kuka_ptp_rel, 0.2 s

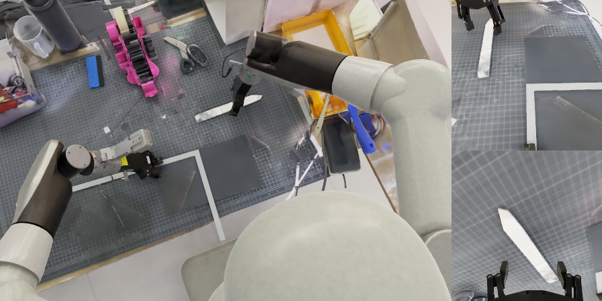R joints 87 21 -115 -54 -117 -42 -45, 523 -92 41, 1 28 -96, -90 42 11, 69. L joints -68 46 99 -68 -39 -5 -54, 433 156 15, -2 -68 -73, -100 4 -1, 0. Camera 120 72 1071, 26 -9 -96, -33 -94 0

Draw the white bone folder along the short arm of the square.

R: PTP_REL {A1 2.36, A2 -8.63, A3 -9.48, A4 3.09, A5 -9.18, A6 7.55, A7 -6.71}
L: PTP_REL {A1 0.00, A2 0.04, A3 0.00, A4 0.04, A5 0.00, A6 -0.06, A7 -0.05}
